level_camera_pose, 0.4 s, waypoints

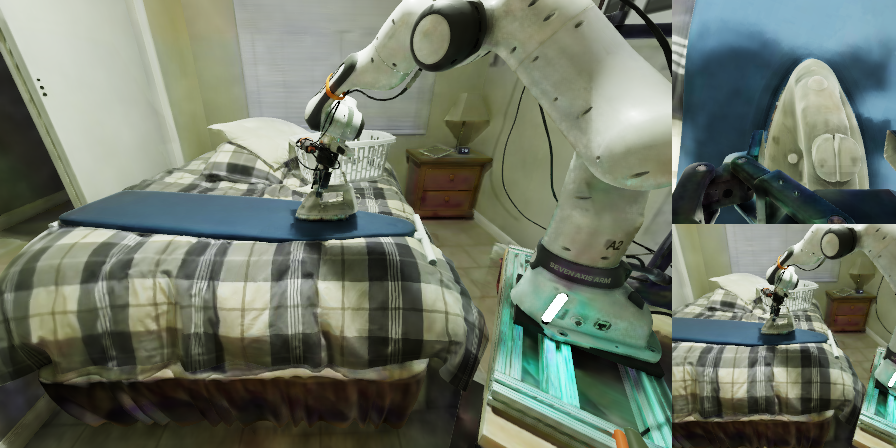R -75 358 933, -31 95 -9, -26 1 97, 88. Camera 493, 0 46 89, 100 -1 0
R481589483469595491474501597088

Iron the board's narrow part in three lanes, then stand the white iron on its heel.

R479592483468594491472500596088
